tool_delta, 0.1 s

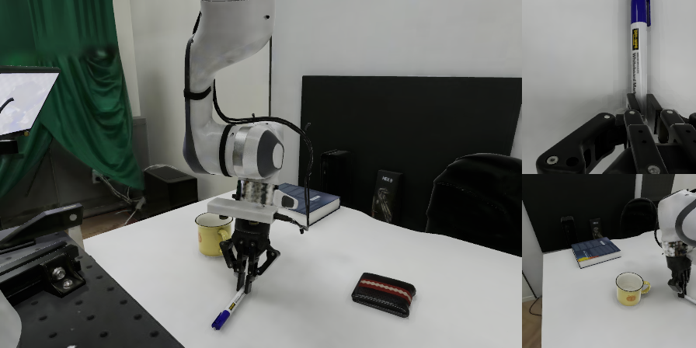R -35 424 607, -14 93 -33, -92 0 38, 15. Camera 441, 0 28 96, 100 0 0

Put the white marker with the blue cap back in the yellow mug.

R505500489500500500485
